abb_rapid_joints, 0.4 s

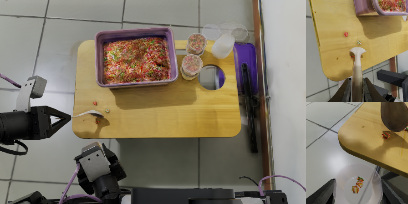R joints 87 121 41 28 52 43, 149 132 -10, 80 34 -49, 41 -91 3, 49. L joints 22 75 36 -49 45 23, 217 189 92, 29 -65 -71, -14 -76 64, 13. Camera 55 2 717, 30 -3 -95, -4 -100 2
T_ROB_R: MoveAbsJ [87.3,121.4,41.3,28.2,51.9,43.0], vmax, fine, tool0;
T_ROB_R: g_MoveTo 49.4;
T_ROB_L: MoveAbsJ [21.7,74.9,36.0,-49.1,45.1,23.2], vmax, fine, tool0;
T_ROB_L: g_MoveTo 12.9;

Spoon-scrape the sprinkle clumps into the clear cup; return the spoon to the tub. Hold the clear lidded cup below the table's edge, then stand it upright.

T_ROB_R: MoveAbsJ [86.7,121.4,41.3,28.8,51.4,43.0], vmax, fine, tool0;
T_ROB_R: g_MoveTo 44.6;
T_ROB_L: g_MoveTo 0.0;
